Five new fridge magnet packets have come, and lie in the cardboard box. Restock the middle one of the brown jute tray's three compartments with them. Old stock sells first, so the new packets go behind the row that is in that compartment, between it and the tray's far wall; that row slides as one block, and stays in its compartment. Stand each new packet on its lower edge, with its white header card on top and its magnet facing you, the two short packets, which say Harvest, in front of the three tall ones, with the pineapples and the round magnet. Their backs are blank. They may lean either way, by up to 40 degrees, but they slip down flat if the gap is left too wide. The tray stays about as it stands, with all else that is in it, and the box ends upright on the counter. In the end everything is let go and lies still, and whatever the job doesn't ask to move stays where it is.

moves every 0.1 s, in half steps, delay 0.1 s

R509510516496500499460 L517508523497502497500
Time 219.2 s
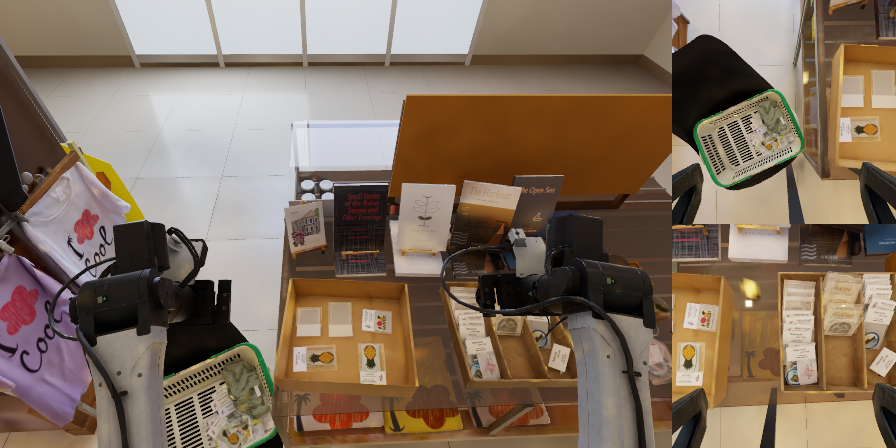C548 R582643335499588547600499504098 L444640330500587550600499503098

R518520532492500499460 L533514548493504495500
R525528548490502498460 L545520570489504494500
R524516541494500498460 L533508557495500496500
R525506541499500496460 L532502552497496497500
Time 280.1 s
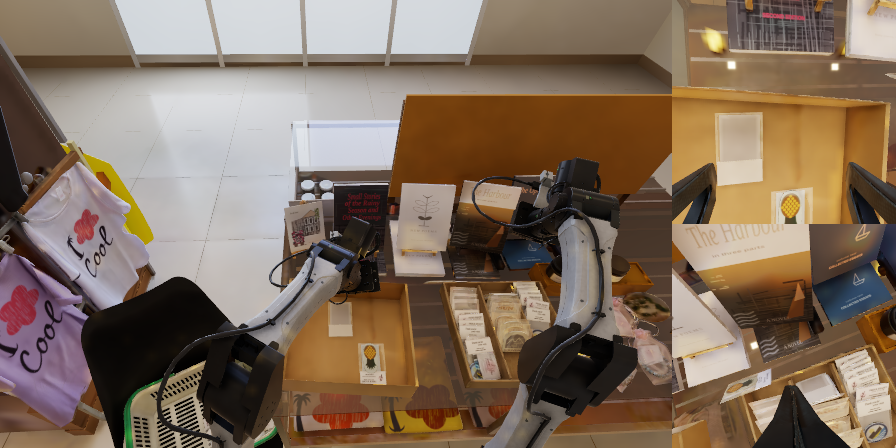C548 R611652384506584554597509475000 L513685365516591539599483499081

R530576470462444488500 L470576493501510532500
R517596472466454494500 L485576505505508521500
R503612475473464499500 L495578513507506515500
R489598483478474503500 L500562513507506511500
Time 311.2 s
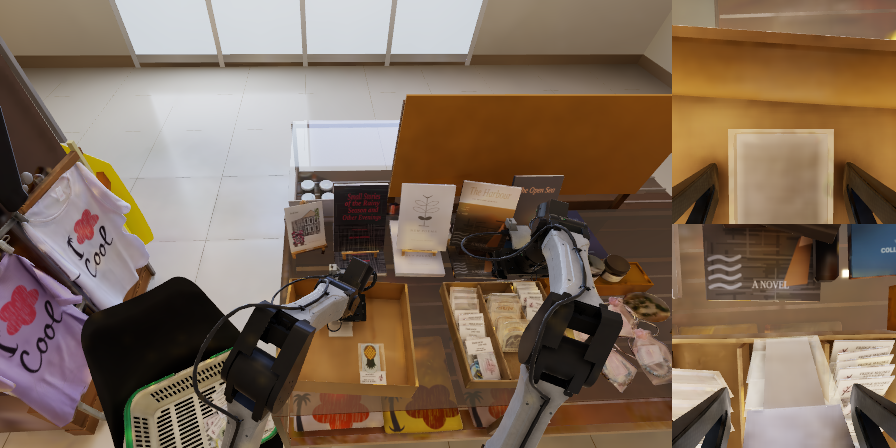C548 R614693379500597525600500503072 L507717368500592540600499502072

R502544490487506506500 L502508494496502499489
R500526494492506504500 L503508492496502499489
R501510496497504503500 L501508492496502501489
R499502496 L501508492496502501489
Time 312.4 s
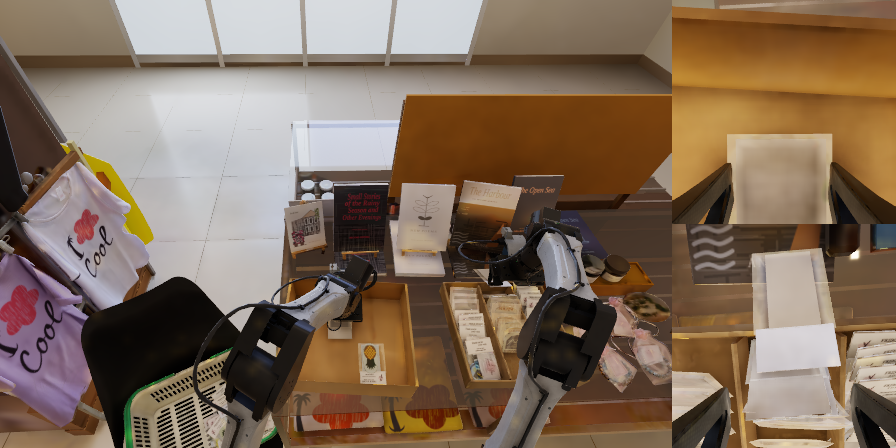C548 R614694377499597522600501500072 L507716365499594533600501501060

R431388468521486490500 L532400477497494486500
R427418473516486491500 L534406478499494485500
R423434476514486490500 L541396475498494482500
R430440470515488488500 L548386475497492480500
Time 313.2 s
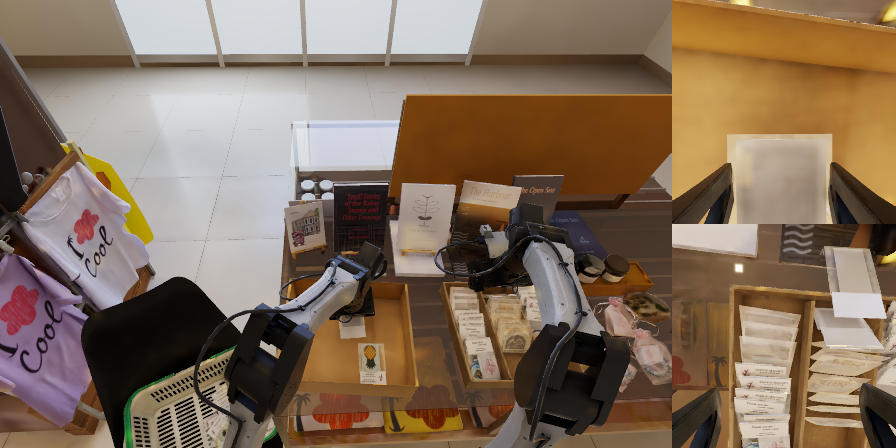C548 R592679364501596528599495513093 L515705360507598521599491507060

R445426476528492487500 L553424472489490477500
R446428474530492488500 L552436468487490478500
R449434471530492488500 L551440470486490480500
R448432468534490489500 L550444467483490481500
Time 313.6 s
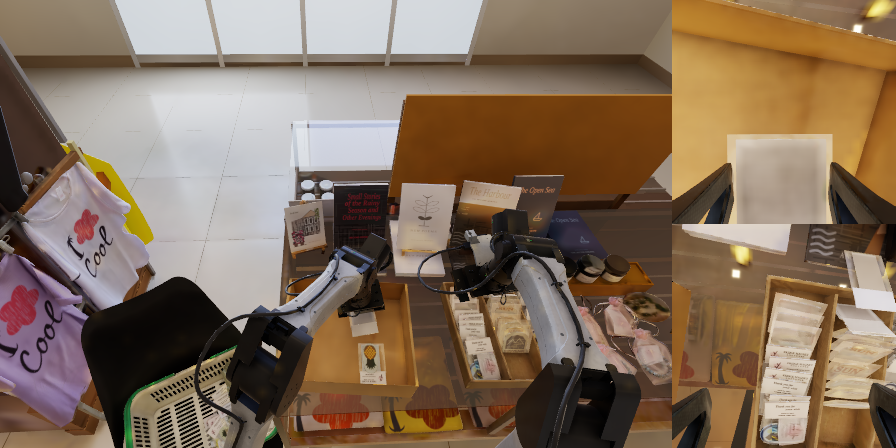C548 R581673356504593535597489519094 L522698358517597515597481513060

R448430468536490488500 L546446466483490483500
R446432467536490490500 L545444465483492483500
R445432465538488490500 L545440463483492483500
R446434461539488491500 L545438463483492481500
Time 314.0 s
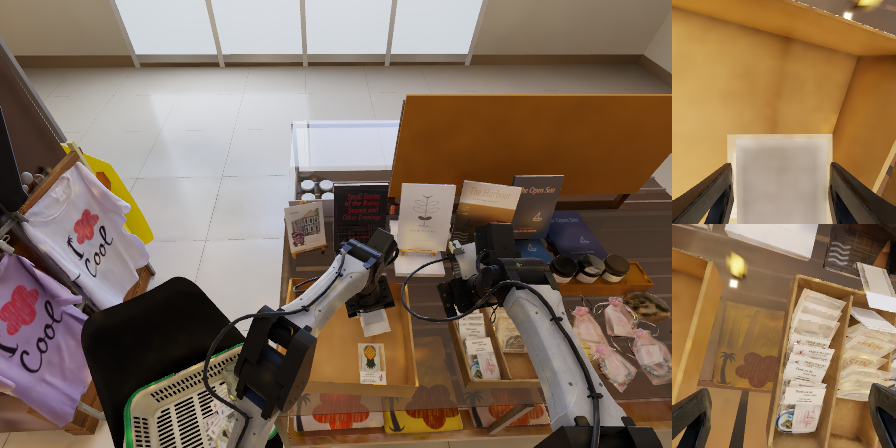C548 R572668350505590544595483525094 L527695356522597509595476518060

R447436457539488491500 L544438461483492481500
R466442477534494493500 L534446466488494487500
R468444478536492496500 L533446467488494487500
R466448471538490495500 L536446466488494487500
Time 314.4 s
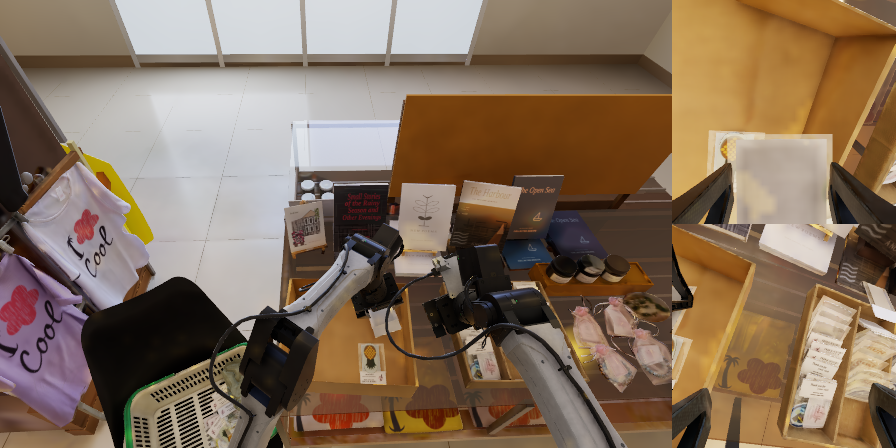C548 R564664341504584554592476531094 L532691353529596503593472524060

R454448456540484495500 L538442465487492484500
R453438449546482497500 L542438462485492484500
R459438449549482501500 L544436461483492483500
R468446459544486503500 L539440463485494484500
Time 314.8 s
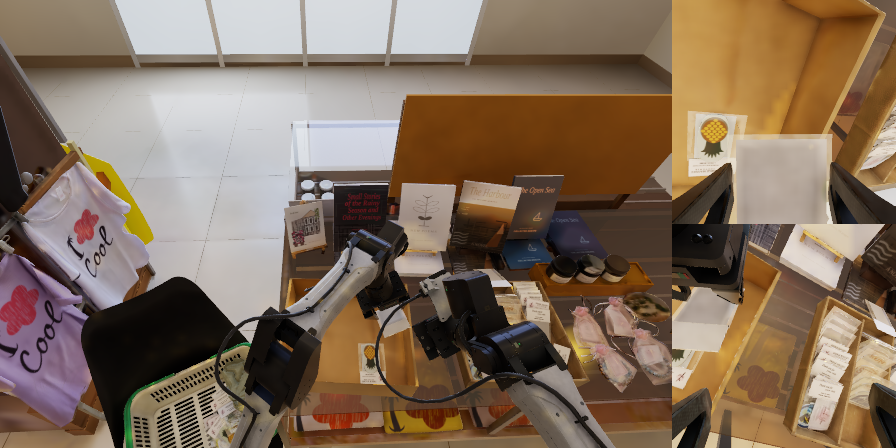C548 R555661330498576565586468540094 L537688351535594498590467529060

R473450456545486506500 L540442459483494483500
R477452458545488510500 L538442459482494485500
R482458462543488511500 L537442462484494486500
R492470486538494514500 L538442459482494485500
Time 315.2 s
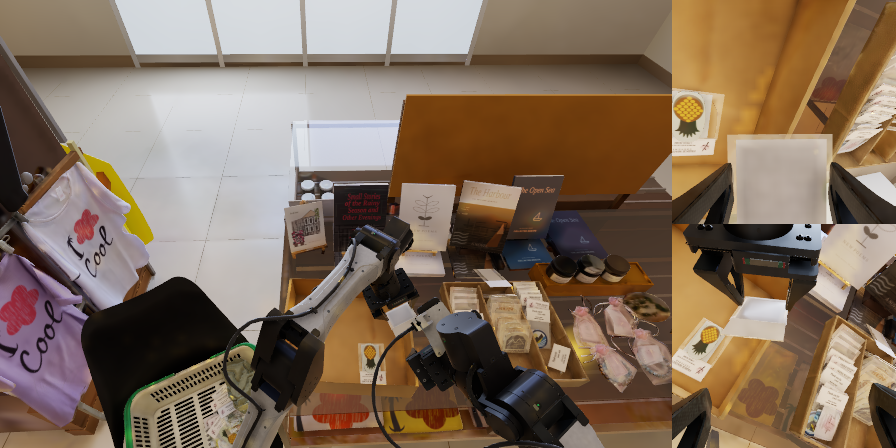C548 R551660320489566574581463545094 L542684349540591492587464534060

R499484508531498514500 L535444455482494485500
R500492517528498512500 L535446457482494485500
R495488519526496511500 L532448458484494486500
R492474523526496511500 L525454467487496489500
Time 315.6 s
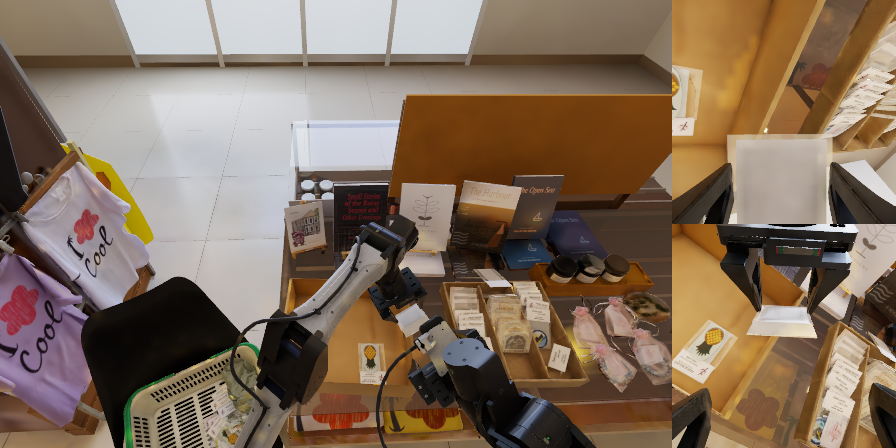C548 R552665320489563577582462543094 L545682347545589488584463539060

R487466525524494511500 L517458470492498493500
R487464525522494510500 L511460474496500494500
R489468526520494509500 L509460476
R487472525518494509500 L509460476
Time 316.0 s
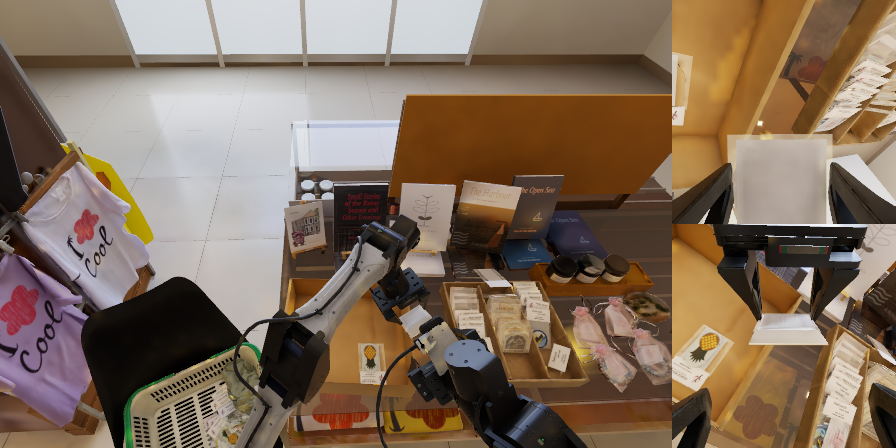C548 R552666322488561579582462542094 L546682346546588486584463541060

R487472525518494509500 L510460478
R486470520518494509500 L509464480
R487468519516494508500 L505470487
R486466514516494508500 L498478493
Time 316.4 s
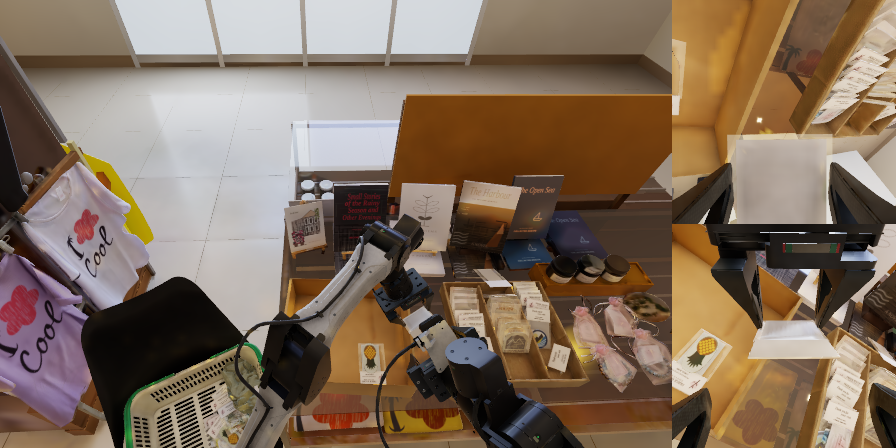C548 R552667324487560579583462542094 L548679343547587483583463541060

R489466513515496505500 L496482499
R489466513515496505500 L497482501
R489466513515496505500 L497482501
R491468512515496505500 L497482501
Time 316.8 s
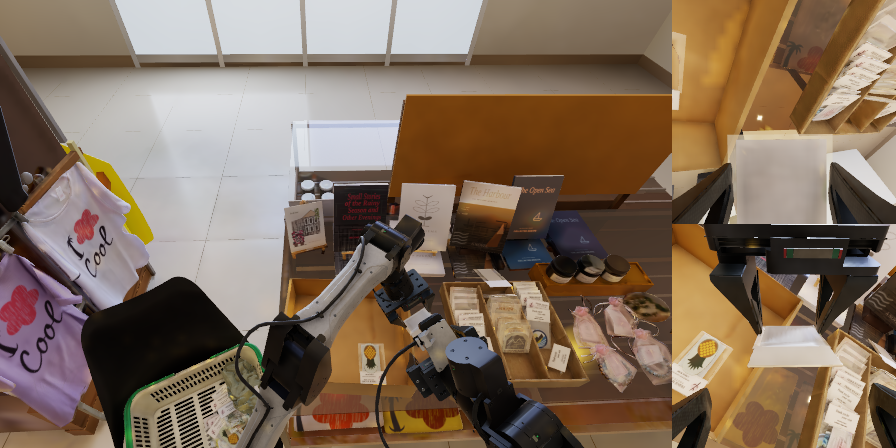C548 R551665324486558580583462542094 L548679343547587483583463541060

R493474508511496504500 L497484501
R494480504509498505500 L499490502
R497486501505498504500 L499498502
R500490500 L499504502
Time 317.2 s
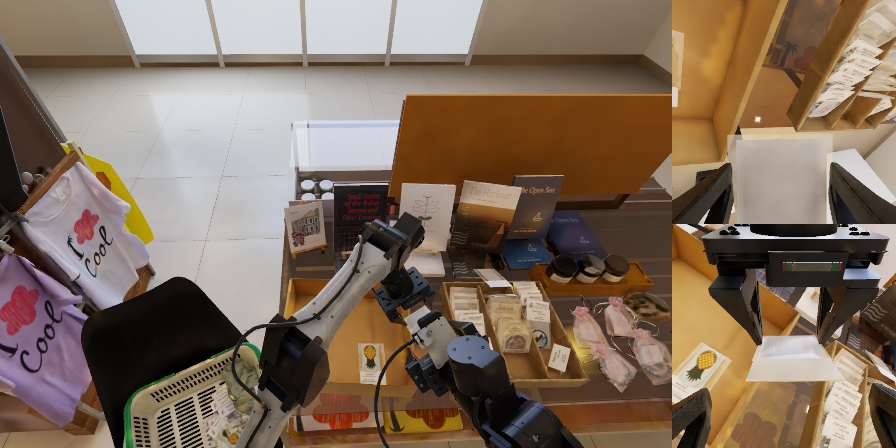C548 R550663326484555582582461542094 L548676343548586485583461540060

R501494498 L499506502
R503496499 L501506503
L501506503
L501506503
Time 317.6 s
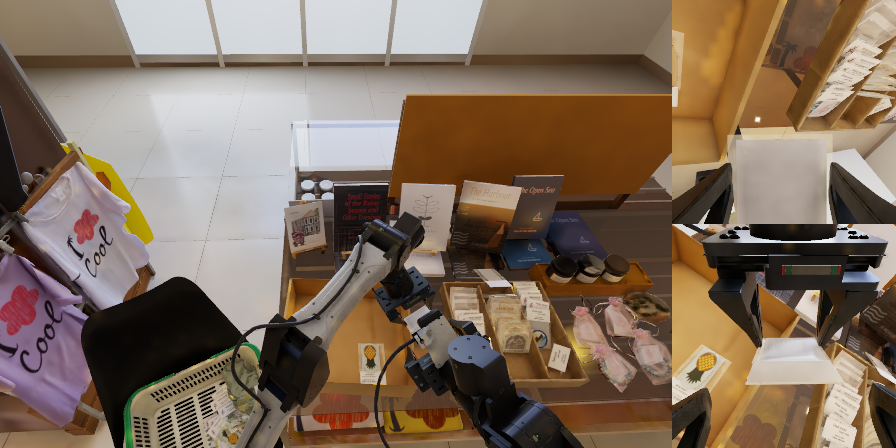C548 R550663326484555582582462542094 L548676343548586485583461540060

L501506503
L501506503
L501506503
L501506503
L501506503
L501506503
L502504501
L502504501
L499504502
L499504502
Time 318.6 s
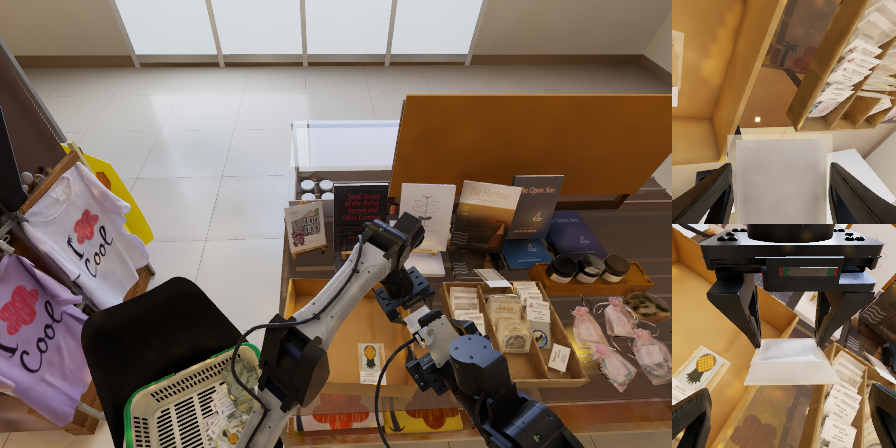C548 R550663326484554582583462541094 L548676343548586485583461540060

L499504502
L502504501
R510482495494506498500 L502504501
R522462491490510498500 L499504502
R545444512486518503500 L499504502
R564454536479524505500 L499504502
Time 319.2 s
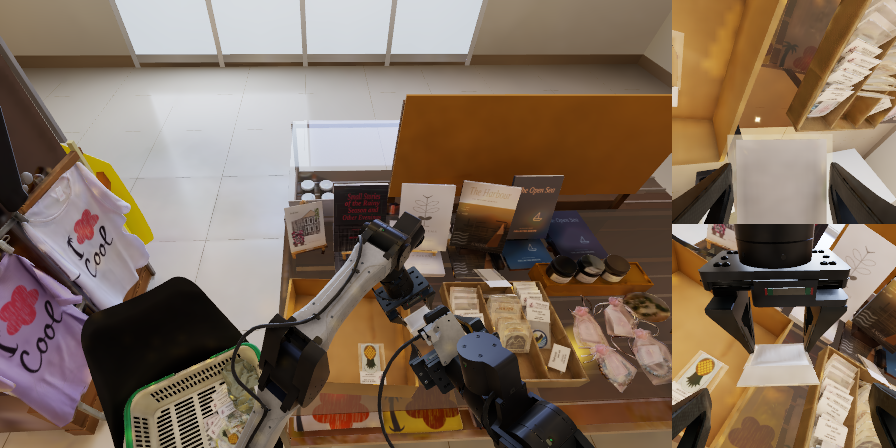C548 R556651327489552585587464534094 L548676343548586485583461540060

R568484548473522503500 L500504500
R555500548471512504500 L500504500
R530510530477500504500 L500504500
R527514536478498507494 L500504500
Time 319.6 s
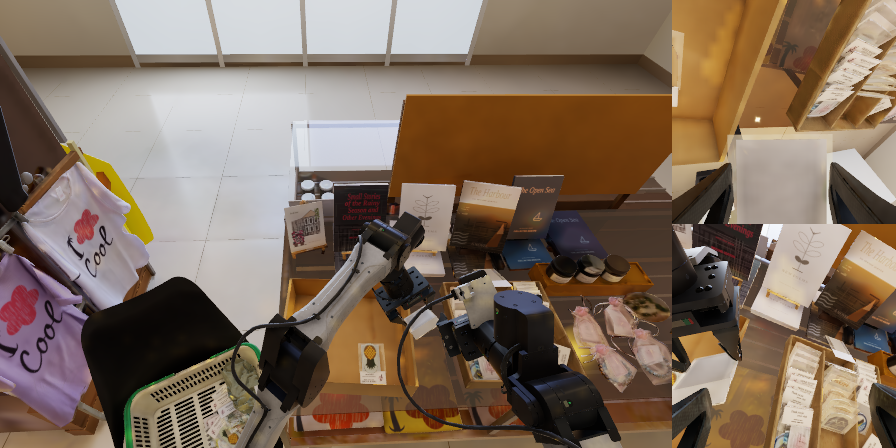C548 R567647334500559581592468524094 L548676343548586485583461540060

R529522543480498508494 L500504500
R534522546480502508489 L500504500
R536536554480500508489 L500504500
R536542554479500510492 L500504500
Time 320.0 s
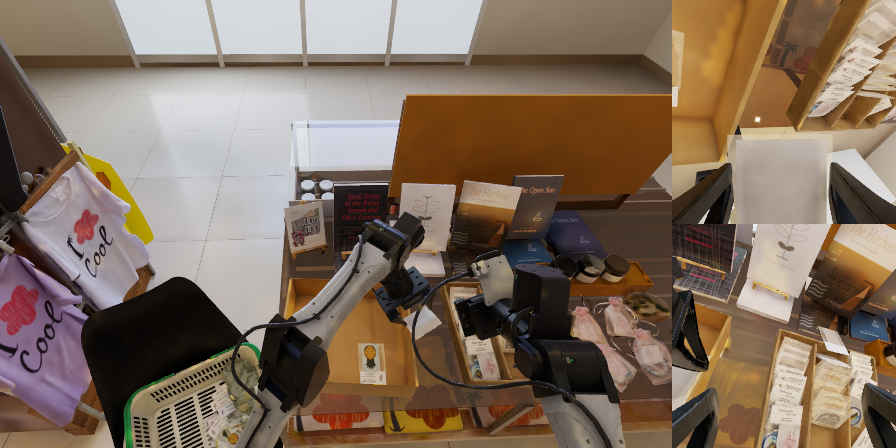C548 R574649342501567575594473523080 L548676343548586485583461540060

R543544558481502510500 L500504500
R525528543488498509500
R525530543491498507500 L500504500
R530534547491500507500
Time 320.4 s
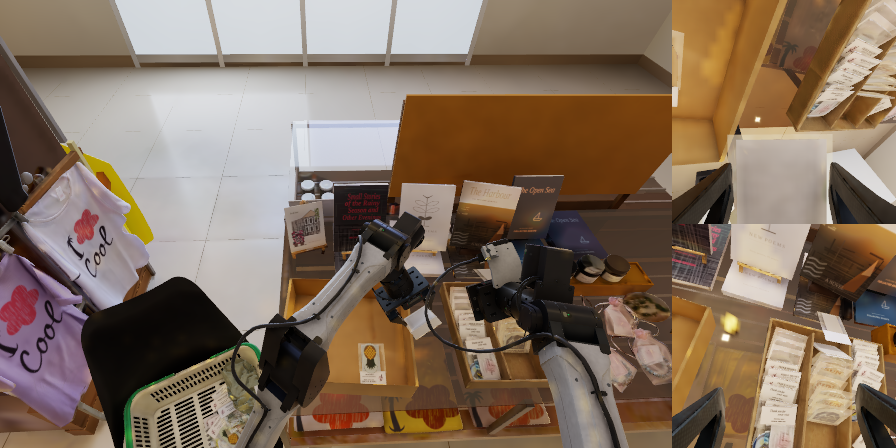C548 R582655349501574568596480521078 L548676343548586485583461540060

R545542559490504509500
R533536550493502508500
R533538548495500509500
R537536550495500509500
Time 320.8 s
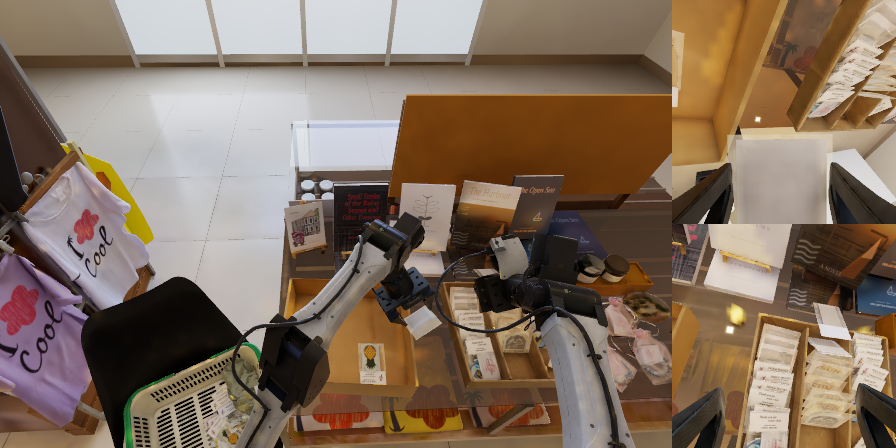C548 R589661354501578563597484518078 L548676343548587485583461540060

R551544559494504511500
R535540545495502509500
R534544542495502509500
R539542544497502509500
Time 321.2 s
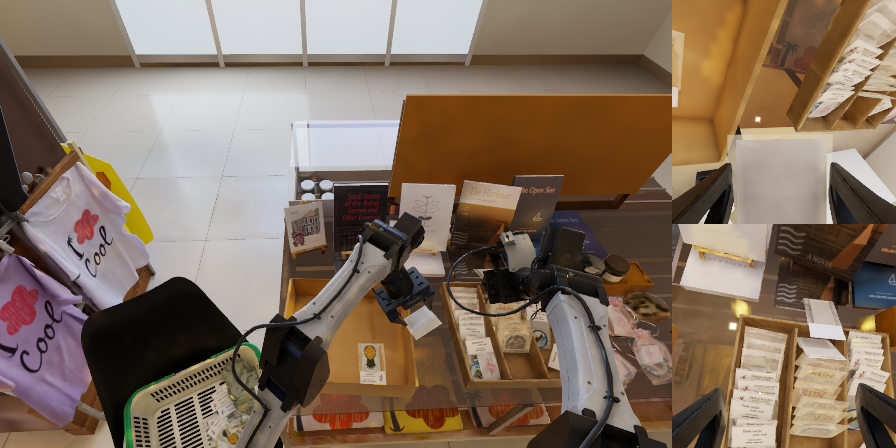C548 R597667360500580560598489514078 L548676343548587485583461540060

R555550554496504511500
R540546542496502511500
R537548539496502511500
R541546540498502512500
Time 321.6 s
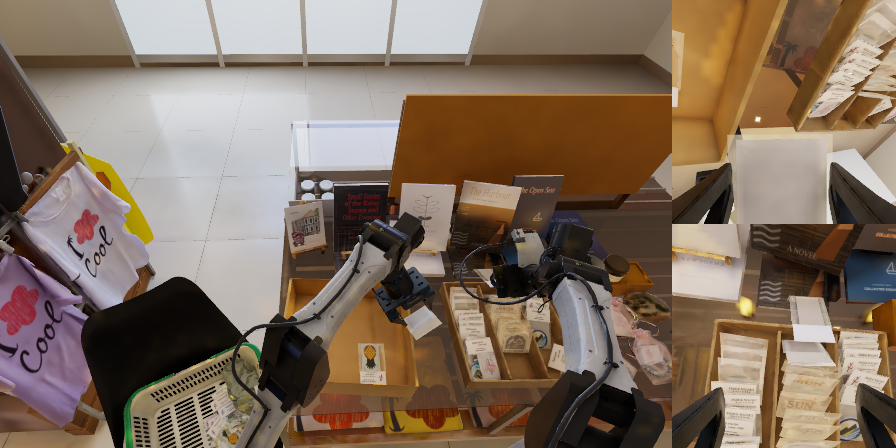C548 R605672365499582557599493511078 L548677343548587485583461540060

R557552548498504512500
R541548538498502510500
R531558537498502510500
R524562539499500508500
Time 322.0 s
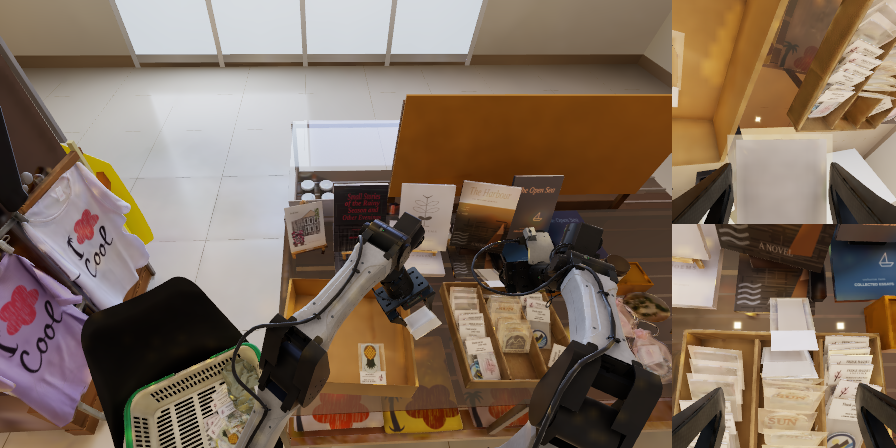C548 R613678370499583556600497506078 L548677343548587484583462540060

R529566544501502509500
R522572538499502508500
R509568529500500506500
R499558525502500507500
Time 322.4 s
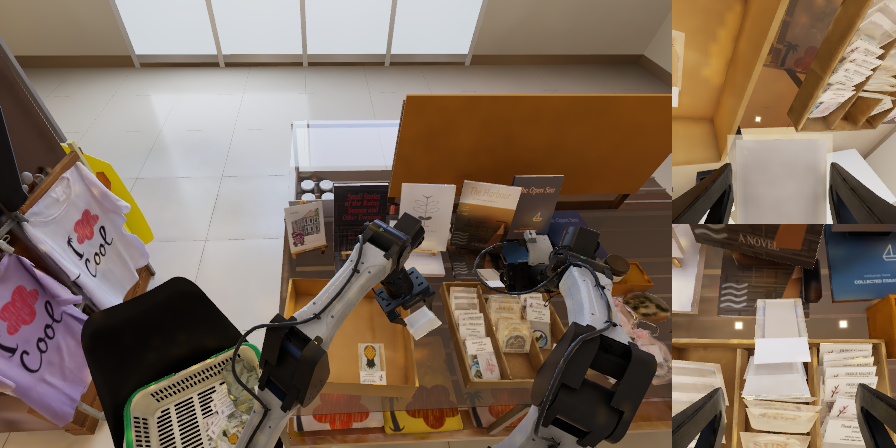C548 R617685375498583556600498505078 L548677343548587484583462540060

R495558519500498506500
R490564511497500508500
R485570505494500511500
R482572502492500510500
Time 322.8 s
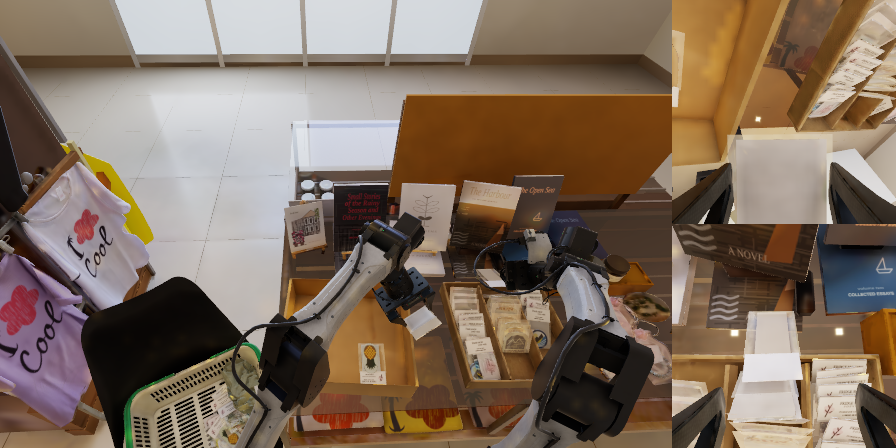C548 R619687378500580559600496505078 L548677343548587484583462540060

R485568501492500510500
R483568500492500510500
R484568498491500512500
R484568498490500511500
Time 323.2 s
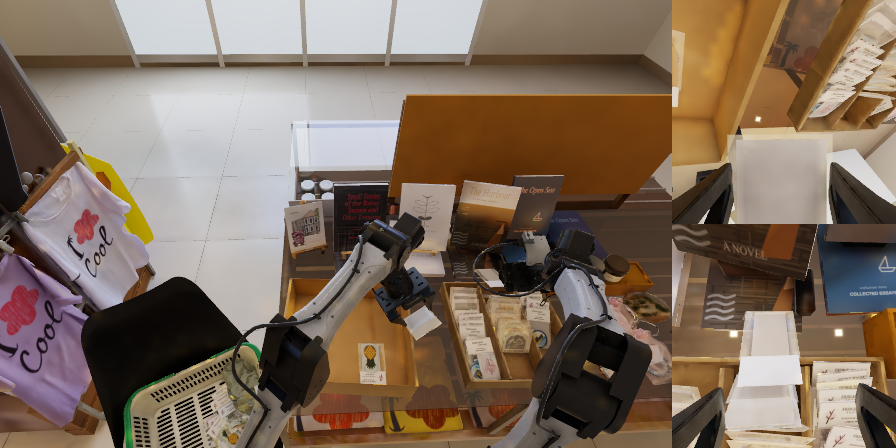C548 R619689379500580560600496505078 L548677343548587484583462540060

R482564496490500511500
R481560493490500511500
R481554493492500510500
R481554493491500512500
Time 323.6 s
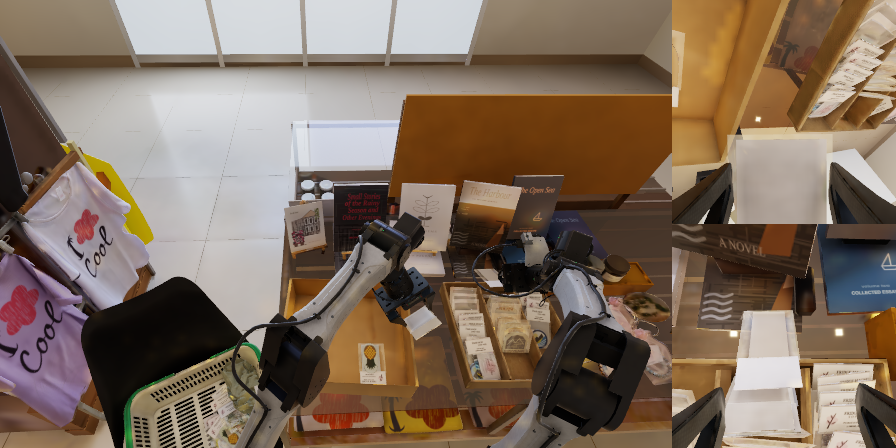C548 R620690379500580560600496505078 L548677343548587484583462540060

R479554492490500511500
R483546494492500510500
R486528497495500507500
R489510500
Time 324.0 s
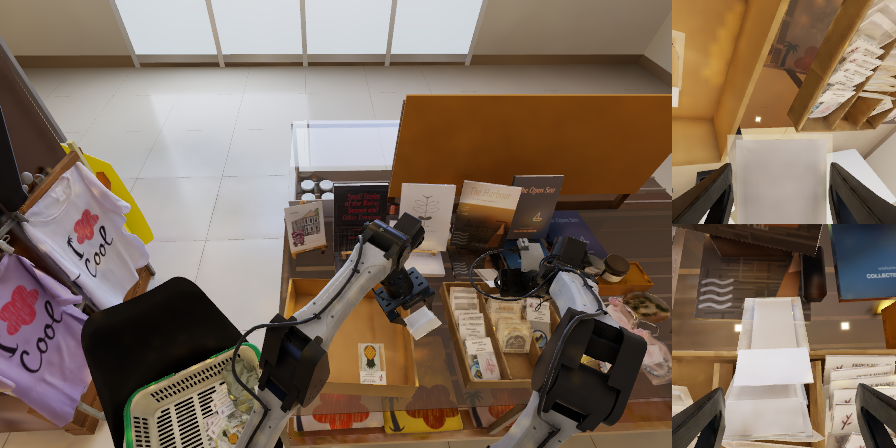C548 R618697377497583556600501505078 L548677343548587484583462540060

R494498504
R497498503
hold
hold
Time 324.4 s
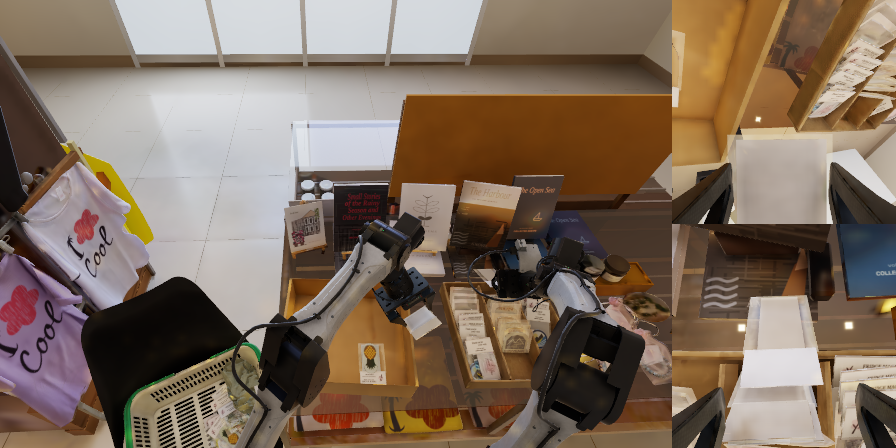C548 R617697378496582557600501505078 L548677343548587484583462540060

hold
R494510504
R490520509
R491530512
R495536513499500497500
R502532511
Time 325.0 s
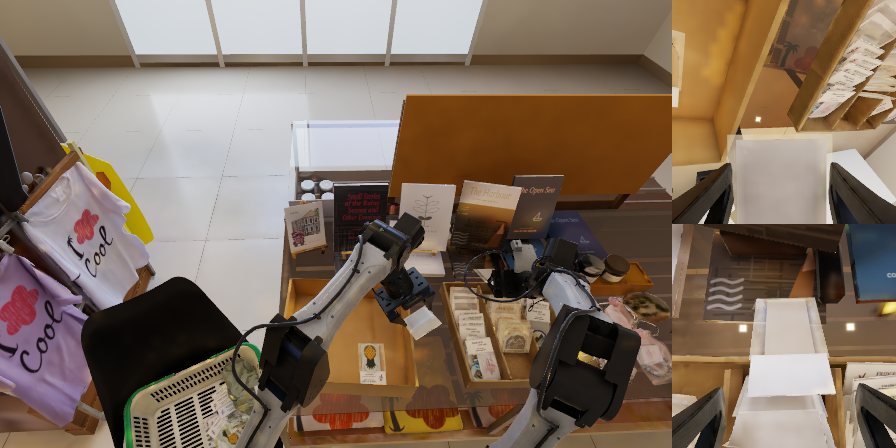C548 R615701380495582557600502506078 L548677343548587484583462540060

R507524511
R510514508499502496500
R509508503499504496500
R508504501499504496494
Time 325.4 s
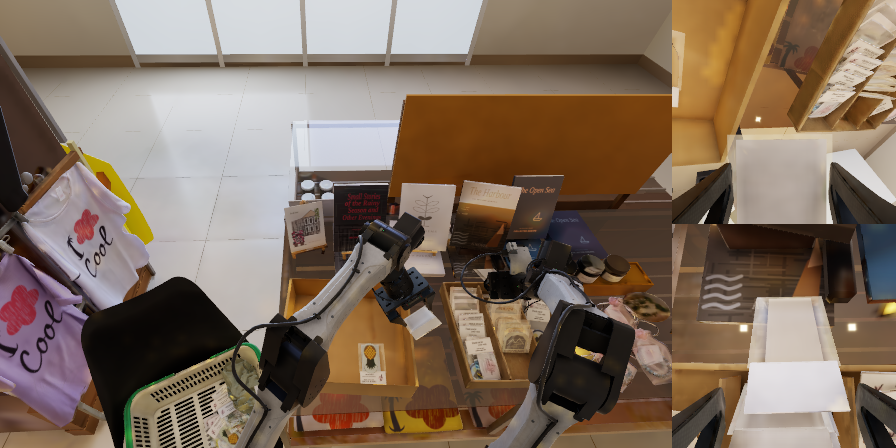C548 R615703381495582557600502506076 L548677343548587484583462540060

R508504501499504496494
R507504498498502495489
R507504498498502495489
R507504498498502495489
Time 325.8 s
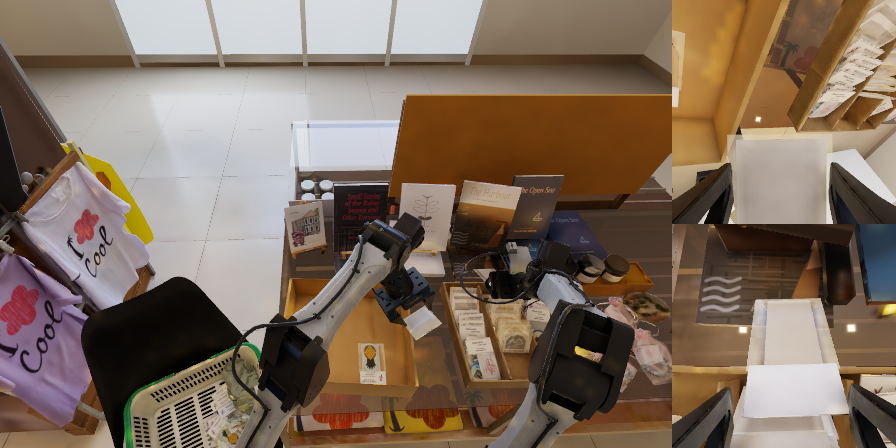C548 R615703381496582557600501506063 L548677343548587484583462540060

R505504498497502497489
R505502498499500497489
R503502499498500499489
R503502499498500499494
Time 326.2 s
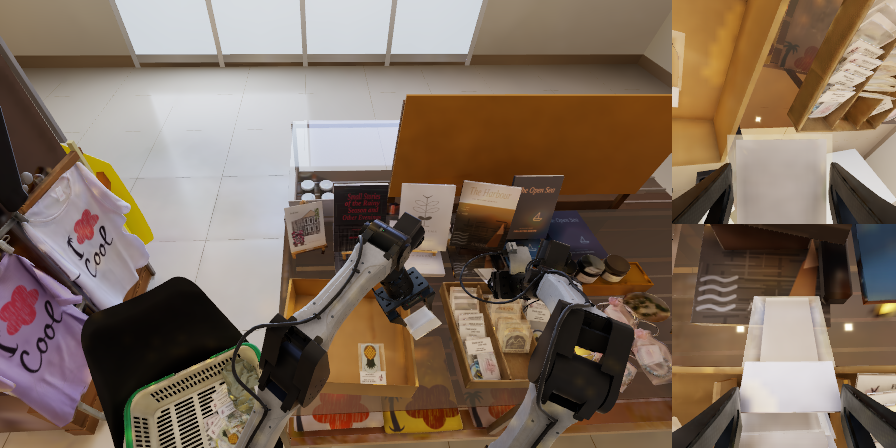C548 R615703381497582557600500506059 L548677343547587484583462540060

R503502499498500499494
R503488492498500499494
R502472488500500500504
R502458482498500499500
R501442475496500501500
R500424466489502500500
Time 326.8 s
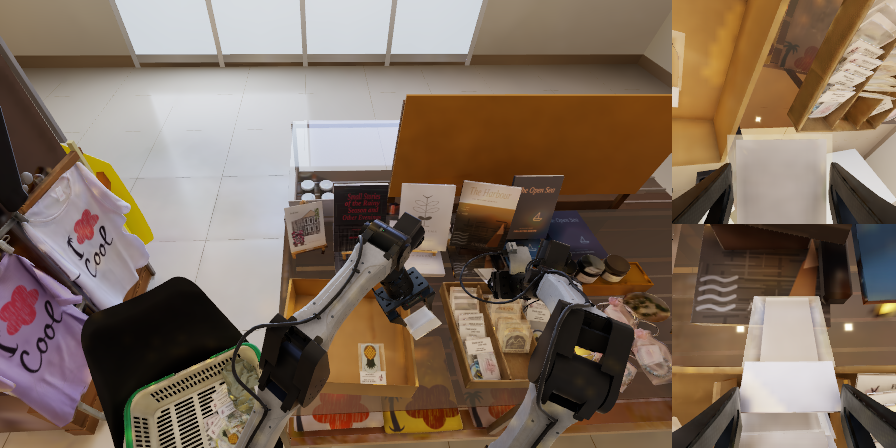C548 R615703381496582556600501505059 L548677343547587484583462540060

R498406459485502499500
R495398449482504498500
R495396445480504497500
R495404438474502497500
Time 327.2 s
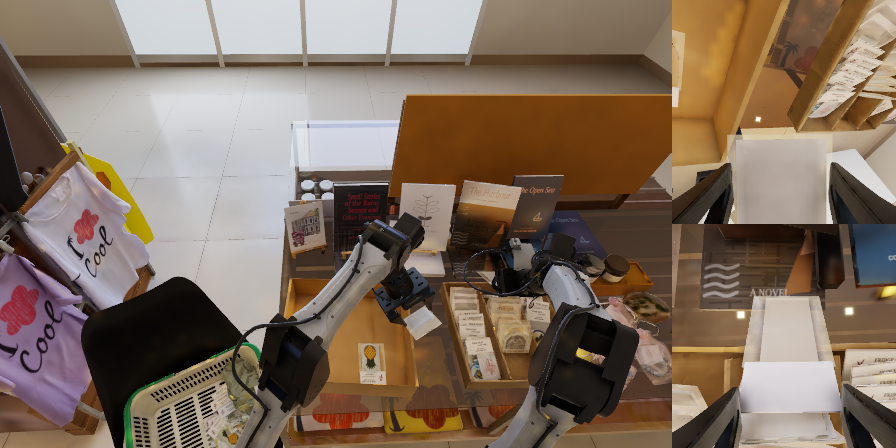C548 R616696376498588547600501503059 L548677343547587484583462540060

R497414433467502498500
R494432434462500499500
R491452437462498499500
R487478442461496503500
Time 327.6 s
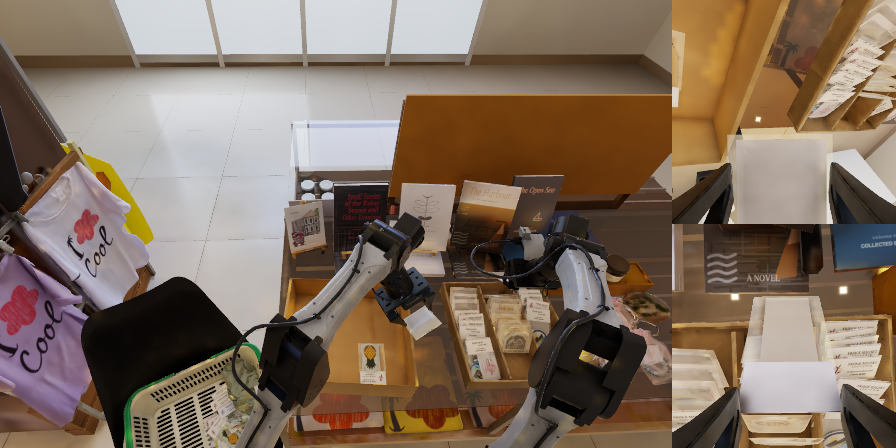C548 R617684371502593537600498500059 L548677343547587484583462540060

R484504456460496505500
R484512469464496504500
R484510479469496504500
R486500480475496504500
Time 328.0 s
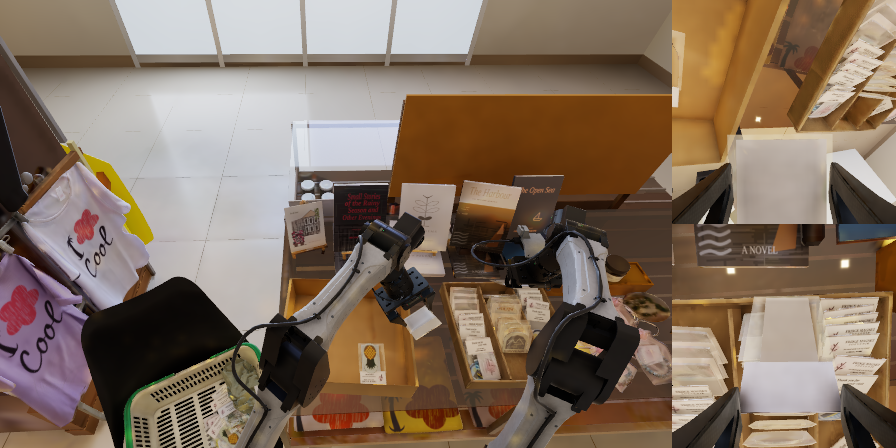C548 R616687370501598521600499502059 L548677343547587484583462540060

R490492481482498502500
R489488477489498502500
R489486477490498503500
R490486481493498502500
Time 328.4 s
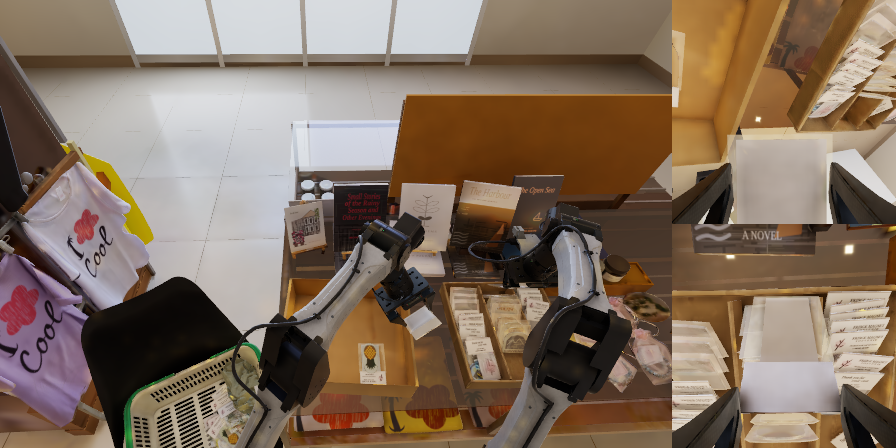C548 R616687369501598517600499502059 L548677343547587484583462540060

R489486483495498502500
R491488488
R495488492
R497488497
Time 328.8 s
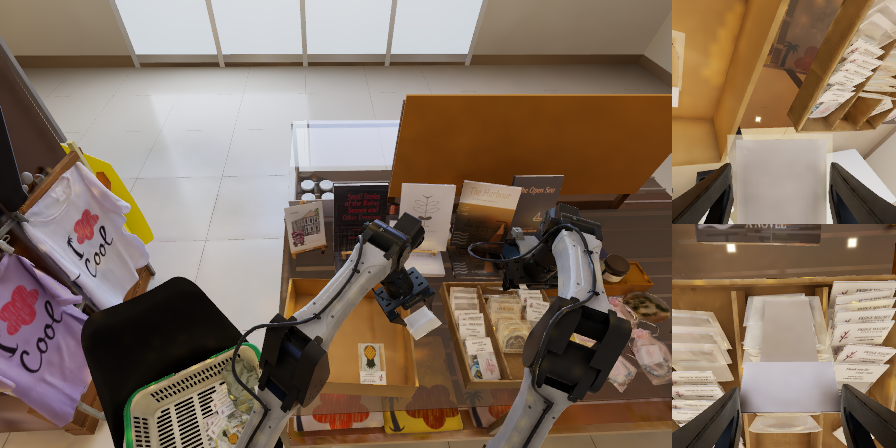C548 R615687367500599514600500502059 L548677343547587484583462540060

R498490499
R498494499
R500494500
R500494500
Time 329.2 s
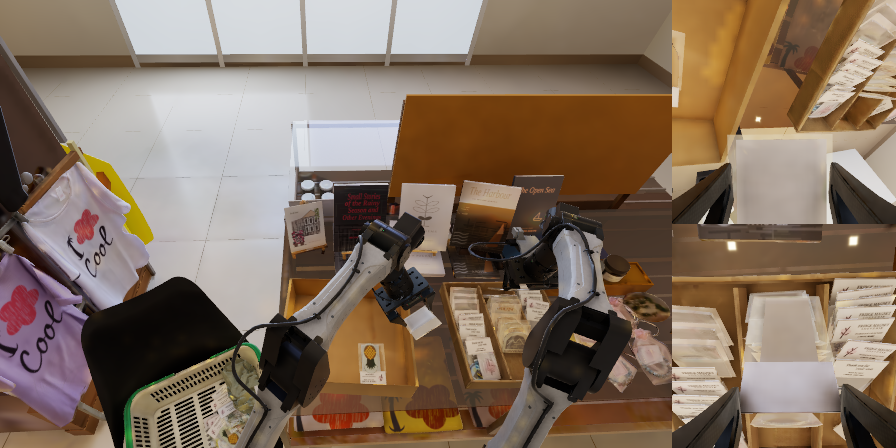C548 R615686367499599514600500502059 L548677343547587484583462540060

R500494500
R500496500
R500496500
R500496500
R500496500
R500496500
R500496500
R500496500
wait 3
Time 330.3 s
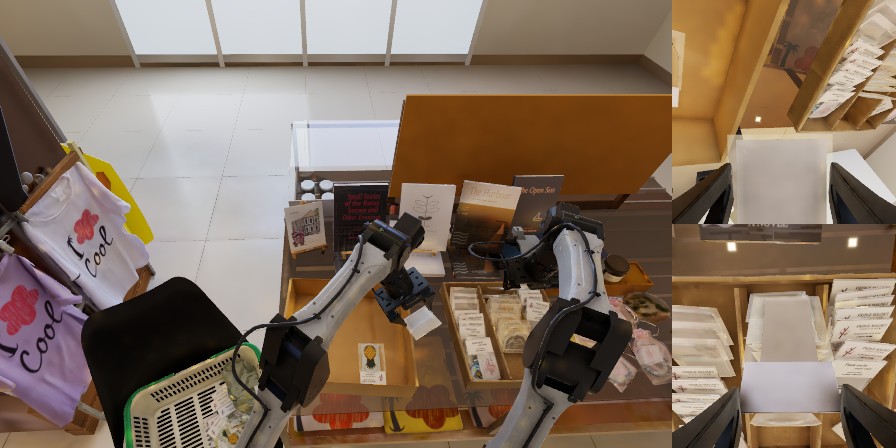C548 R615685367500599515600500503059 L548677343547587484583462540060

hold
R500504500
hold
hold
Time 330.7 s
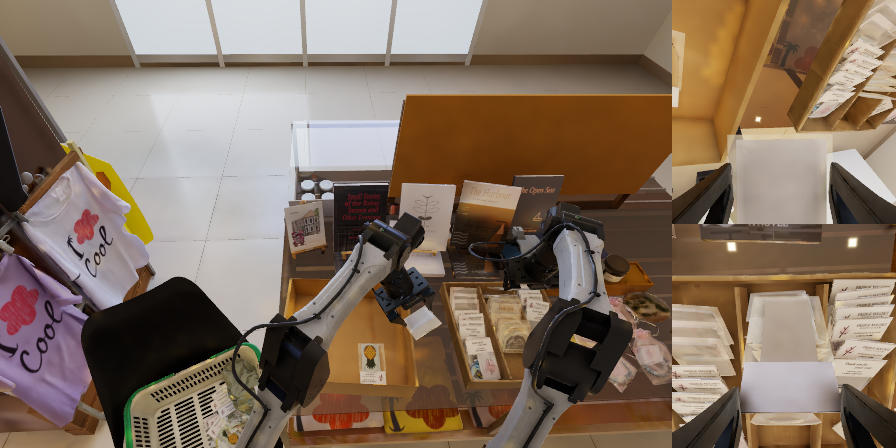C548 R615685367500599515600500503059 L548677343547587484583462540060

hold
R501514504492498504500
R501524509485496505500
R500534517481496506500
R495554519475498506500
R491568507470498506500
R492568499473500505500
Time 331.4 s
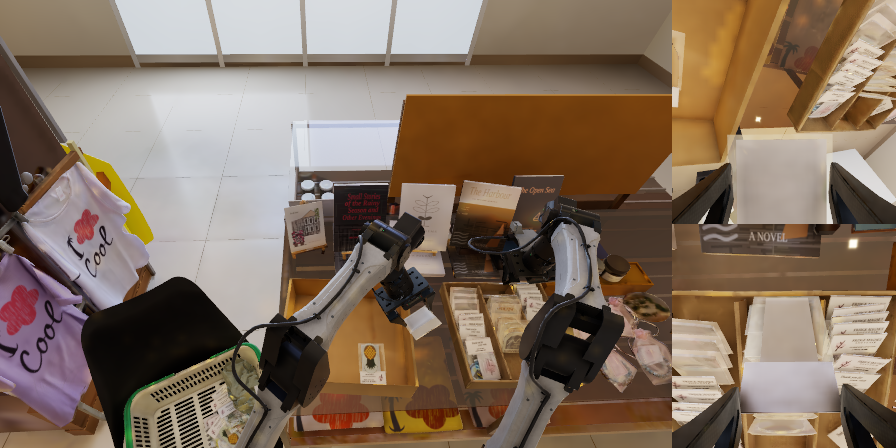C548 R615688371499600510600500506059 L548677343547587484583462540060

R498554495477502504500
R500544494482502504500
R502530490483504505500
R502524484482504504500
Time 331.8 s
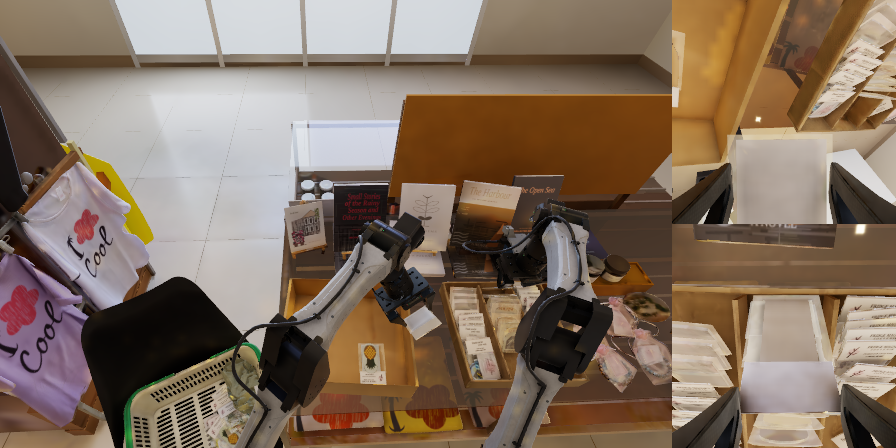C548 R615690372499600506600501506059 L548677343547587484583462540060

R501524481480504503500
R501528479480504503500
R499532480480504503500
R499534485482504504500
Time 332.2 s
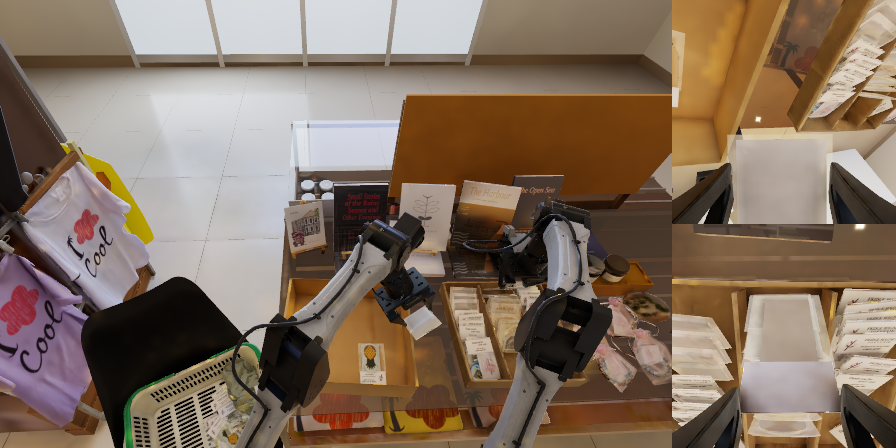C548 R615689370499600503600501506059 L548677343547587484583462540060

R498538493483504505500
R500544500485504505500
R497548501488504504500
R498548499488504504500
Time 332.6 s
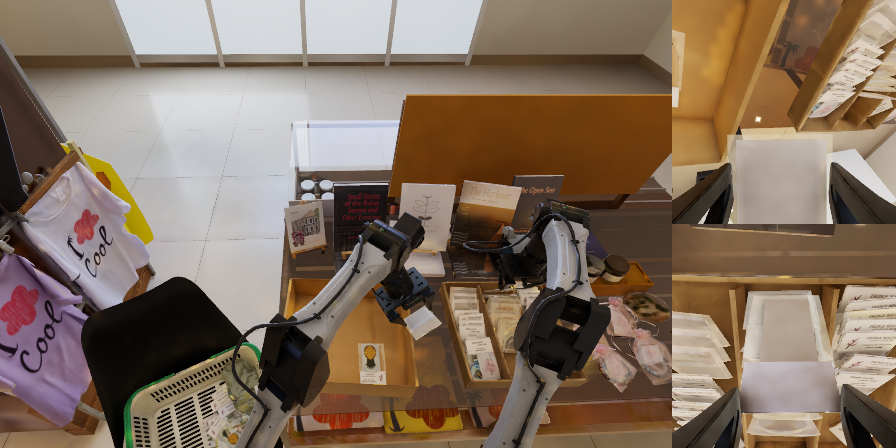C548 R615691370499600502600501506059 L548677343547587484583462540060

R499544497488504504500
R499544497488504504500
R499544497488504504515
R499544497488504504515
